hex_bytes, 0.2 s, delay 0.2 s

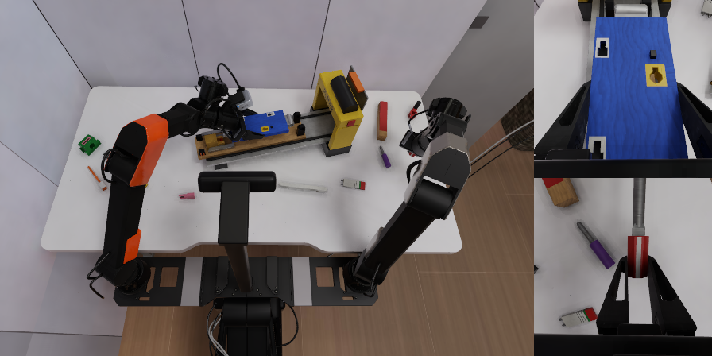R 450 801 504, 16 92 35, 85 5 -52, 18. L -9 780 577, 83 52 19, 24 -3 -97, 76. Camera 896, 2 89 46, 100 -2 0

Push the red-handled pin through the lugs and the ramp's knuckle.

6FD7367A78B7824755FFF8008008008008008005D1
